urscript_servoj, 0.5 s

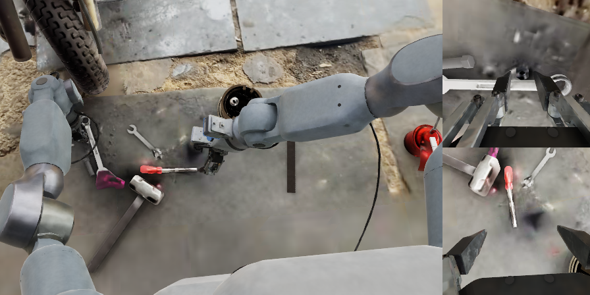R joints 15 75 -102 84 77 -16 -2, 389 87 132, 5 47 -88, 99 -16 -3, 96. L joints 23 -63 6 -27 -137 -6 -61, 510 433 18, -1 5 -100, 96 26 0, 31. Camera 110 57 1192, 26 -3 -96, -10 -99 0
servoj([0.2669, 1.3119, -1.7804, 1.4704, 1.3396, -0.2872, -0.0400]) # right
rq_move(14) # right
servoj([0.3981, -1.0990, 0.1006, -0.4701, -2.3966, -0.1088, -1.0661]) # left
rq_move(176) # left

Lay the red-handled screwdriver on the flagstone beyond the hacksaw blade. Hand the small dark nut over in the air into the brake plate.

servoj([0.1247, 1.3421, -1.7370, 1.3496, 1.2012, -0.1914, -0.0808]) # right
rq_move(1) # right
servoj([0.3924, -1.1053, 0.1018, -0.4515, -2.3953, -0.1024, -1.0580]) # left
rq_move(179) # left
